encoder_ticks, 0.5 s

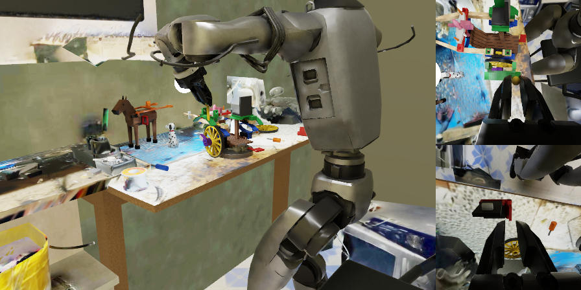R joints -18 -81 16 -11 -65 -77 31, 166 -256 67, 2 4 -100, -18 98 3, 15. L joints -48 90 -34 -18 -35 20 -75, 214 147 157, -11 -55 -83, -99 16 2, 11. Camera -363 749 302, 64 -71 -29, -74 -67 0
1839,1126,2230,1924,1311,1169,2402,15,1500,3069,1663,1844,1648,2273,1191,11

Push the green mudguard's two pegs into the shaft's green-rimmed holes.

1838,1126,2230,1924,1311,1169,2402,15,1438,3009,1638,1798,1688,2360,1193,0
